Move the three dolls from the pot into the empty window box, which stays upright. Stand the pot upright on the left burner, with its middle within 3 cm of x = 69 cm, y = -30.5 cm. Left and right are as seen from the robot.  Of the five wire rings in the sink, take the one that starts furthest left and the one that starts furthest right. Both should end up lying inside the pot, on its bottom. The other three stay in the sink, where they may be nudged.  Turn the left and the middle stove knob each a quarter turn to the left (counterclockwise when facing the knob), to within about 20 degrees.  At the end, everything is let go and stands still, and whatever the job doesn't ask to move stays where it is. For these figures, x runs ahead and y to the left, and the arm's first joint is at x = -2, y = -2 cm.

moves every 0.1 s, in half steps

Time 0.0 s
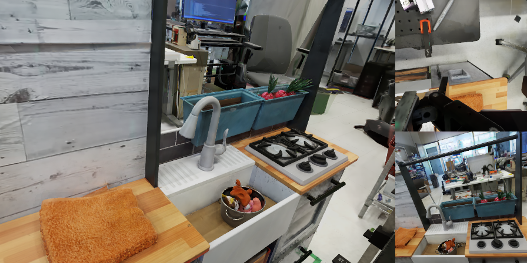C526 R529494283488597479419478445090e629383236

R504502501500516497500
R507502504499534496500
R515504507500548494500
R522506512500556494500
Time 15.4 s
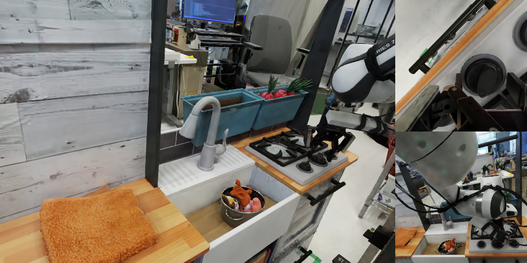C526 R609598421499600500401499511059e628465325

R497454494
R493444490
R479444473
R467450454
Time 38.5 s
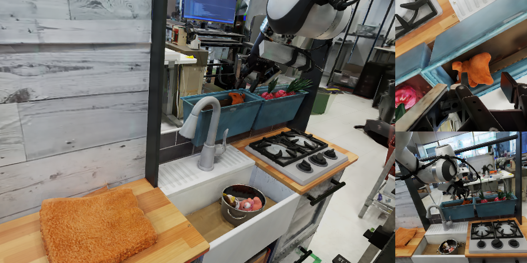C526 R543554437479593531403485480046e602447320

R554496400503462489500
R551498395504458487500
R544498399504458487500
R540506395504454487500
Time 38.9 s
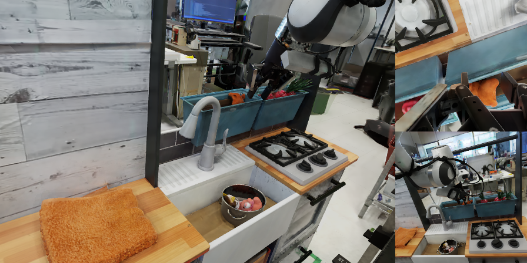C526 R549556428480593529406490467046e606438319

R531514392504450487500
R520512408504458490500
R504524415502456490500
R491536419502454490500
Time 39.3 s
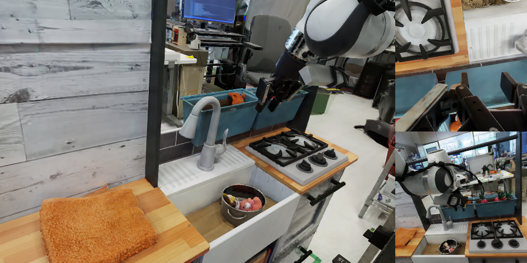C526 R554561417480594527413496451046e610433318

R484532432502456493500
R476542435502456493500
R471552439500454494500
R468554447501456496500
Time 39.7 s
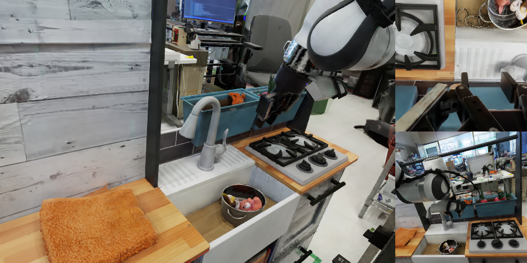C526 R553569406481596521425500434046e610434318

R466564447501454496500
R464568448501454496500
R464562454501456496500
R461564454500456497505
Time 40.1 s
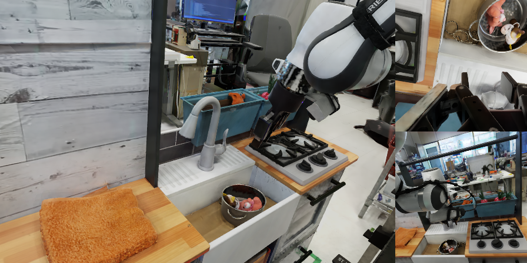C526 R550579397482597515439501421046e609439320

R460566455503454497505
R458562463503456497500
R458566463503456497500
R455566465503456497500
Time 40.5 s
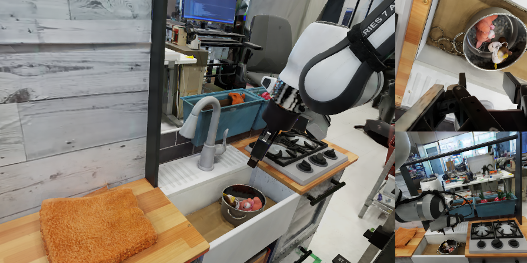C526 R547589390482598510454501411051e608444321

R457562467503458497500
R462544481501468499500
R466536485501470499500
R470530490501472499500
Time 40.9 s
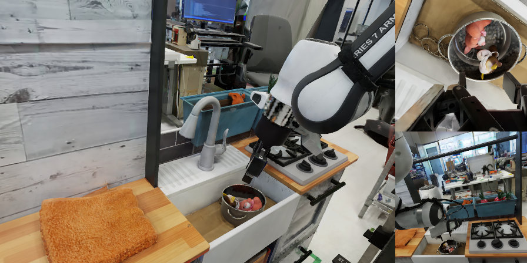C526 R544597385483598507467501406051e606450322

R473528490501474499500
R475526488501476499500
R475522491501480499500
R476520493501482499500
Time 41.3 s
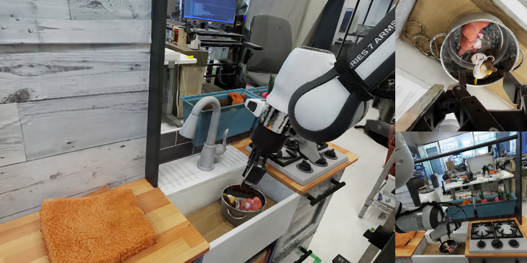C526 R543600383483598506473501404051e605452322

R477518494501482499500
R480516494501482499500
R480516494501482499500
R482512495501484499500
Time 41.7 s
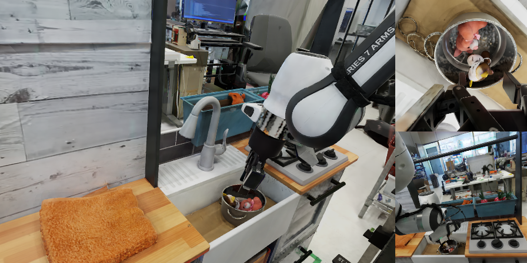C526 R542602381484599505478501403051e605454322

R483508500501486499500
R483504503501488499500
R484500504503490500500
R484500504503490500500
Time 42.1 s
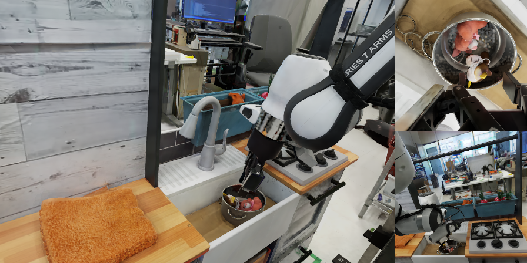C526 R542603381484599505480501402051e604455322

R486500503503492500500
R487500501501494501500
R490502501
R494500500
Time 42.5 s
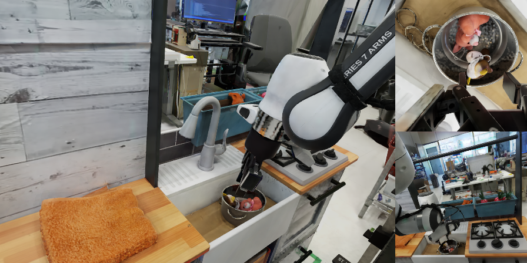C526 R540603381484599505483503402051e604456322

R499500501
hold
hold
hold
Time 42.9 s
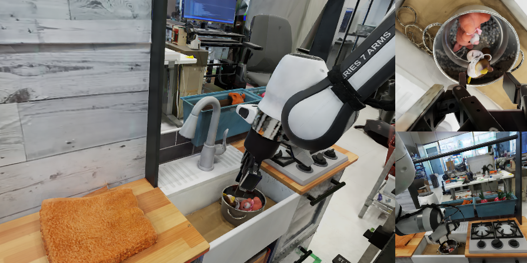C526 R540604381484599505483503401051e604456322

hold
hold
hold
hold
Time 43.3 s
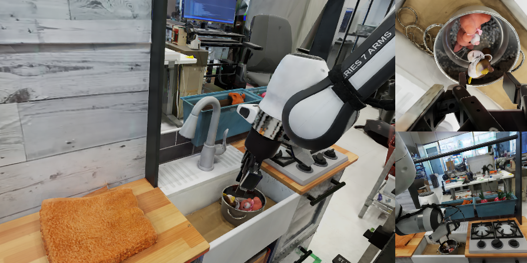C526 R540603381484599505483502402051e604456323

hold
R500504497500486497500
R500508500503474494500
R499512501504464493500
R498514507504462493500
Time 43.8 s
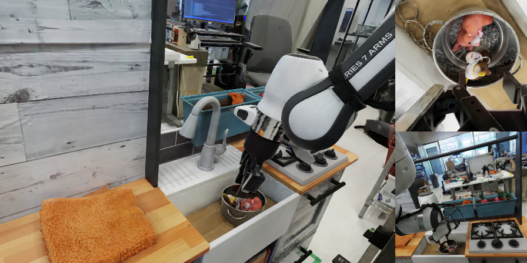C526 R540604380486599504496503400051e604457323

R497516508504460493500
R496516510506458494500
R494532511504470496500
R493544510503484497500
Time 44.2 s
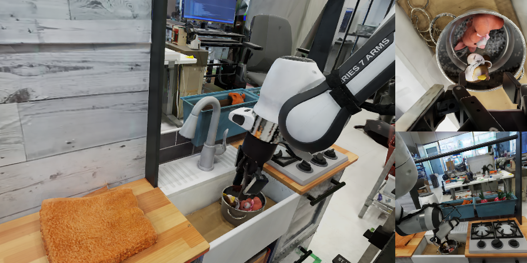C526 R540607381488599503514505401051e604460323

R491544508503494500500
R489546508
R487540510
R486536511
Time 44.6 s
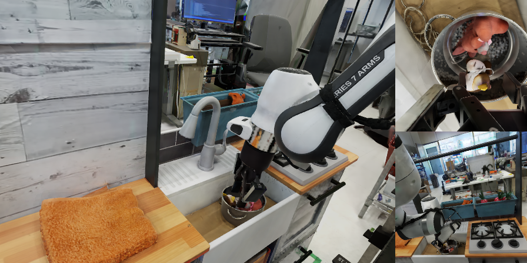C526 R540612380488599503516504401051e604465323

R486530511
R489524511
R489522511
R489522511
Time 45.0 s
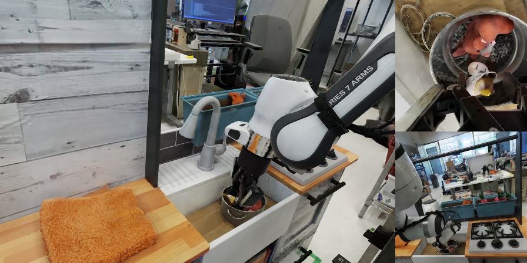C526 R539616381488599503516505401051e603469322

R490522510
R491520508
R491516508
R494510508
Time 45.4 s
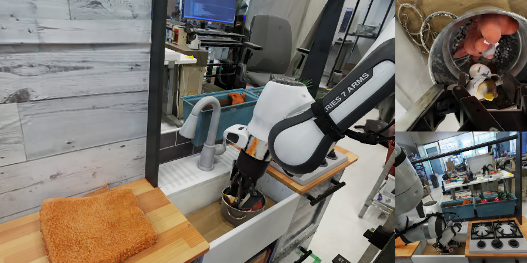C526 R539618381487599503516505401051e603471322

R494506508
R494504506
R494502506
R494502506
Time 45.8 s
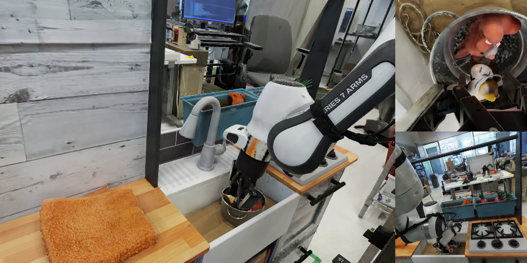C526 R539618382487599503516505401051e603472322

R496502504
R499504504
R500504503
hold
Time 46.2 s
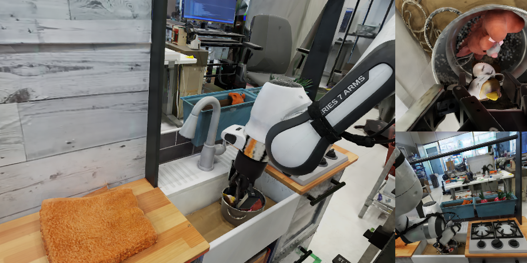C526 R538619382488599504517506402051e602472322

hold
hold
hold
R499498499500500500460
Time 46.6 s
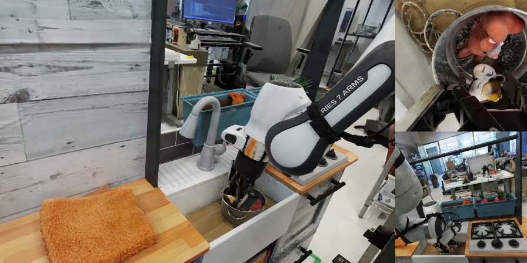C526 R538619382488599504516506402050e601473322

R499498499500500500460
R499498499500500500460
R500498500500500500461
R500498500500500500463
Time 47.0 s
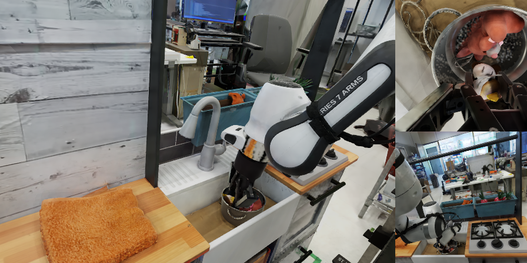C526 R538619382488599504516506401037e601473322

R500498500500500500463
R500498500500500500463
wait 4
R503492500
R507488499
R509474497
R511462497
R510440493
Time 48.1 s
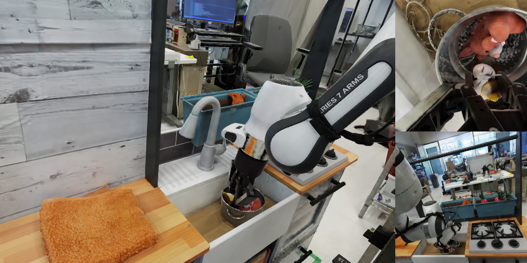C526 R538617383488599505516507402036e601471322

R511424489
R512404486
R514390483
R516376479
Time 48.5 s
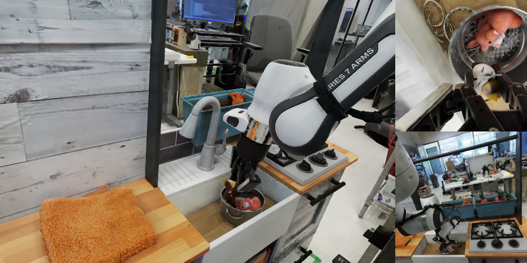C526 R537606385488599507517509402036e602462322

R516368473
R517400469493502498490
R519434465492502497490
R519466465492502497490
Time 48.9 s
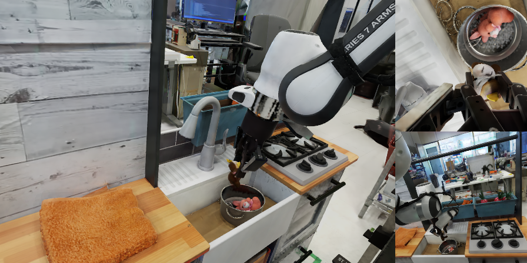C526 R538593386487599507517509402036e604450322

R515486466492502497490
R510492470493502498490
R509490475493502498490
R509488483
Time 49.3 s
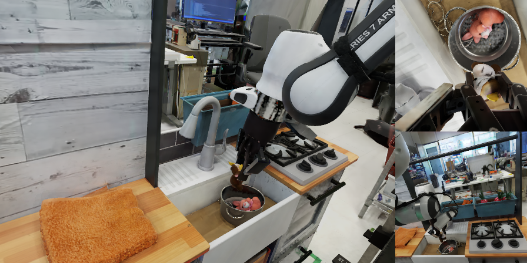C526 R539593383487599505516507402036e605449322

R507486490
R506490497
R503494500
hold
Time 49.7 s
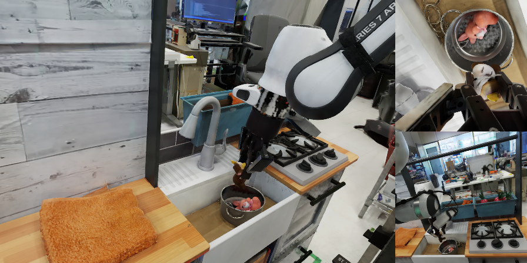C526 R540591382488599503516505401036e606447321

R499504501
R497504503
R497504503
R499504504
R499504504
R499504504
R499504504
R499504504
R522474529504508501490
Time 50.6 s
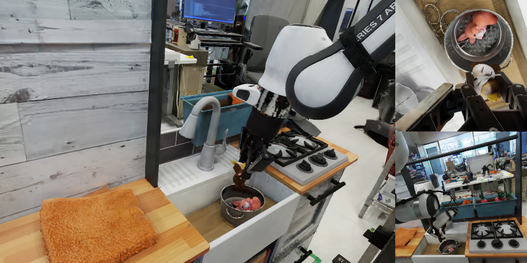C526 R540591381488599503516505401036e606447321

R547442552507518504490
R565412573510526507490
R575390583511530509490
R558378577511532511490
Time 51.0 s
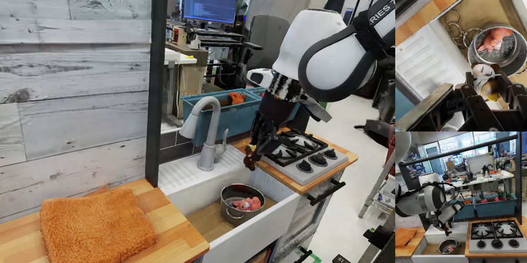C526 R548581394487599510504511401036e611441321

R537374567510532513490
R503372564511532514490
R481372563512532516490
R461378563511532517490
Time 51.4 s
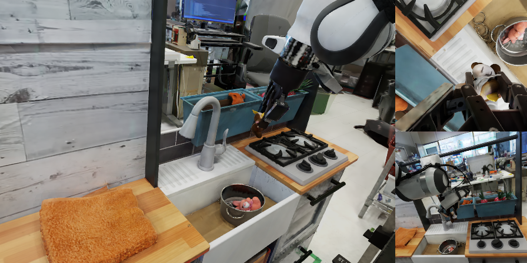C526 R550564406484597519488517402036e614433318

R451384564511532517490
R435406557510530516490
R426428550508528514490
R440456533504522510490
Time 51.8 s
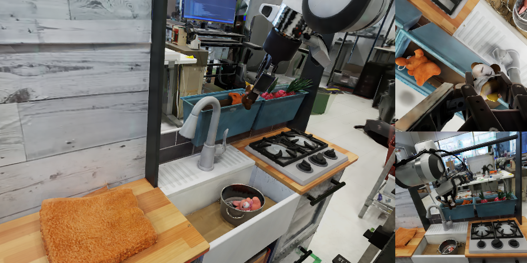C526 R543550413481595526475521405036e612428316

R435478524500520508490
R428492520498520507490
R435498519497518506490
R422506520497518506490
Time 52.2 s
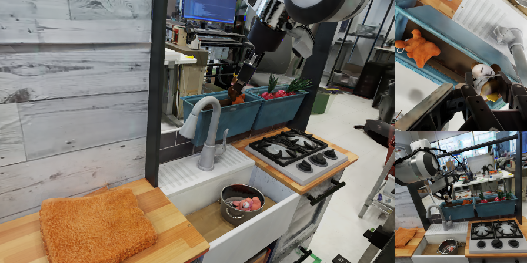C526 R531546414480594528465520409036e605430315

R415512521497518506490
R425514523497516506490
R419520526498516507490
R420526530497516508490
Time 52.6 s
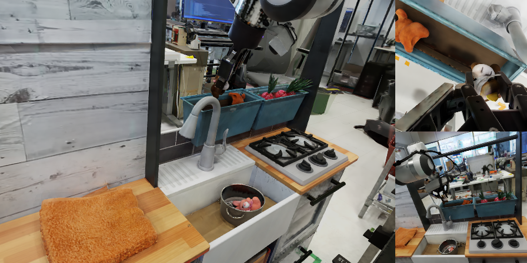C526 R520546415480594529458519411035e598434315

R432528530497514506490
R453536526499510504490
R474542522499506504490
R488550520
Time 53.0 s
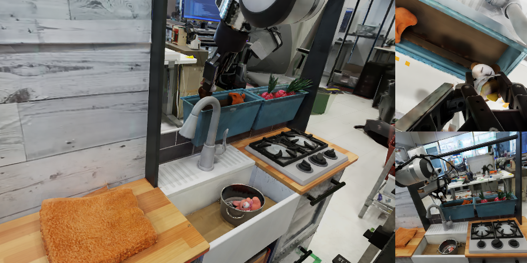C526 R513550417480594529454518413035e593441315

R497552517
R496546515
R493540513
R490534513
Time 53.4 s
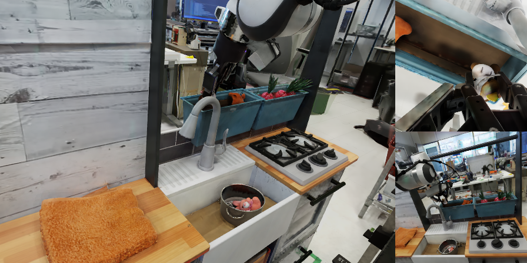C526 R514556417481594528454517413035e592445316

R490530513
R490528513
R490524513
R490524513
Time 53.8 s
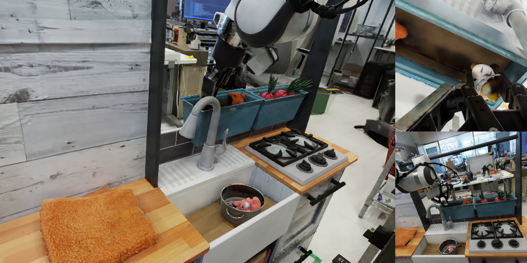C526 R514558417481594528454516413035e592447317

R491526514
R491520514
R491516514
R490512513
